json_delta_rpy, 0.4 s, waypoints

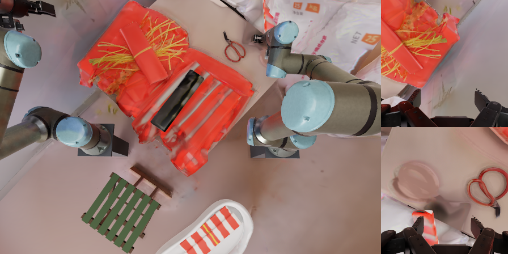R 466 -357 126, 47 -4 -88, 10 100 0, 78. L 374 507 418, 46 1 -89, 0 100 1, 88. Camera -171 -15 1084, 22 0 -98, 1 -100 0

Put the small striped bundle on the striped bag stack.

{"right": {"position": {"x": 75.7, "y": -77.6, "z": -28.6}, "rotation": {"roll": -0.4, "pitch": -1.8, "yaw": 4.8}, "grip": 0.90}}
